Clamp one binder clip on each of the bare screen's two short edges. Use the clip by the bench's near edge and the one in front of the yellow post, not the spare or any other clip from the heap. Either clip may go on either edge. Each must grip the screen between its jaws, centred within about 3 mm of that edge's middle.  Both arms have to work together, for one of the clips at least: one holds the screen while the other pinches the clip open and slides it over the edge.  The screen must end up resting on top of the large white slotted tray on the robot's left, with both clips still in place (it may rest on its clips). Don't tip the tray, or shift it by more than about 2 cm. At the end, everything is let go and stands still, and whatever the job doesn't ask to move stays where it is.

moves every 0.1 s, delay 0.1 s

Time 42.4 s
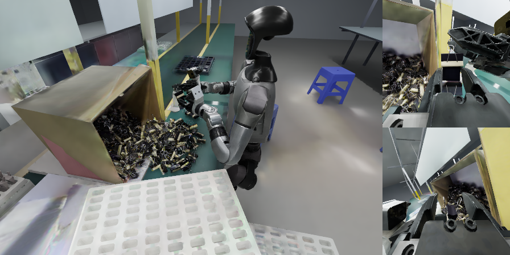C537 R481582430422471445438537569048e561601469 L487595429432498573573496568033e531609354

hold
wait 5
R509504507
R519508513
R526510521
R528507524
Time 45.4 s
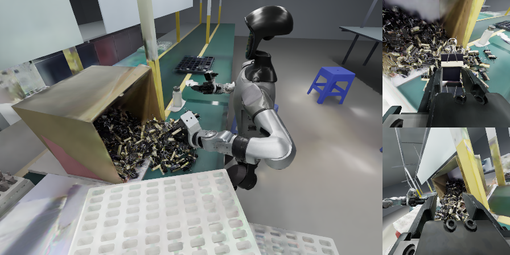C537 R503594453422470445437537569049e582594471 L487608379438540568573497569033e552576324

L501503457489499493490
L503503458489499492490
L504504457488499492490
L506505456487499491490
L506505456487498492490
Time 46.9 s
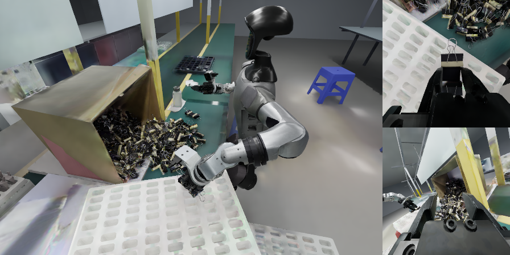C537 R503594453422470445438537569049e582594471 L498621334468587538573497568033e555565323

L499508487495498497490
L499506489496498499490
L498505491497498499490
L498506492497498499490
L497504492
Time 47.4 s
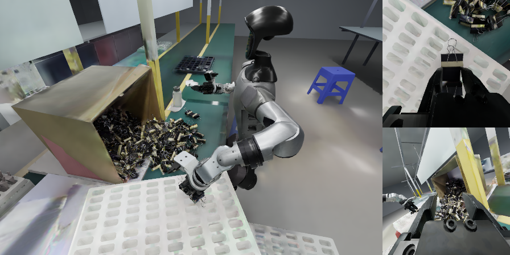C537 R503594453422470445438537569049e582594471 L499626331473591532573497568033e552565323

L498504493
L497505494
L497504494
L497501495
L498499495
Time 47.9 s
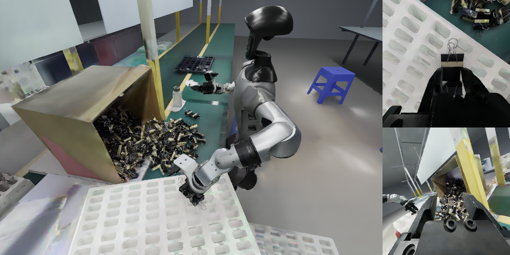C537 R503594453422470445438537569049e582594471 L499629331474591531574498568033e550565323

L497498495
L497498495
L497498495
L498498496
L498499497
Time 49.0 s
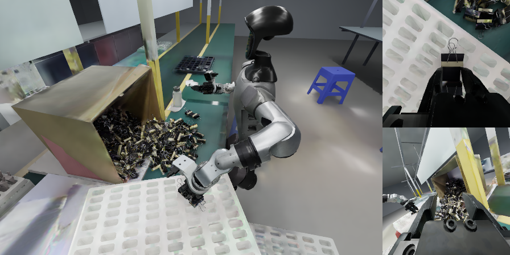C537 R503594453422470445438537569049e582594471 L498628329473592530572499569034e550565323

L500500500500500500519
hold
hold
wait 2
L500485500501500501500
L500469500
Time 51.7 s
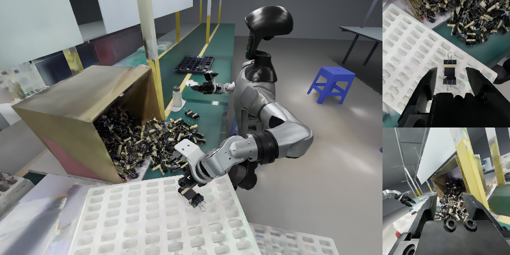C537 R503594453422470445438537569049e582594471 L497611330464585539572499569055e558565323

done
